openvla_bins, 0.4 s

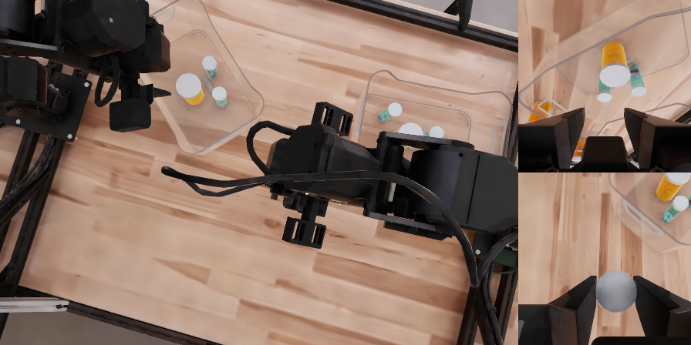R 39 0 517, -49 -6 87, 25 -97 7, 25. L -154 -149 585, 46 5 89, -4 -100 7, 41. Camera 726, 1 -7 -100

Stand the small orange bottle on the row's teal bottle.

132 128 128 127 127 127 0 128 128 128 128 128 128 135
